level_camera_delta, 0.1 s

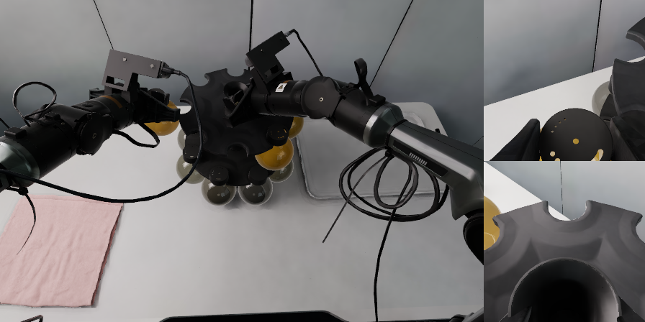R -2 436 438, -59 56 58, 70 0 72, 37. L -165 432 433, 23 54 81, 96 2 -29, 41. Camera 687, 2 84 55, 100 -2 0

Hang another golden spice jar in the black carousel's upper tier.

R500500500500500500498 L504501500500501499494
